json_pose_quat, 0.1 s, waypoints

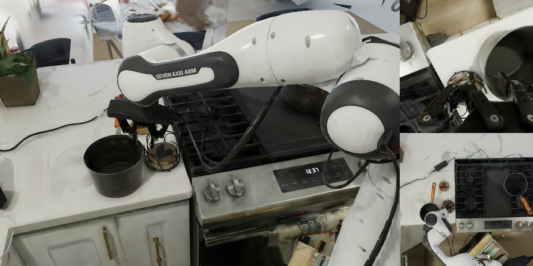R 582 -34 163, 7 4 -100, 90 43 8, 44. Camera 83 480 757, 41 -66 -62, -85 -53 1
{"arm": {"position": [0.582, -0.034, 0.163], "rotation": [0.020, 0.531, 0.847, 0.037], "gripper": 0.044}}

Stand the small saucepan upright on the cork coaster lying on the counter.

{"arm": {"position": [0.588, -0.034, 0.164], "rotation": [0.023, 0.531, 0.846, 0.038]}}
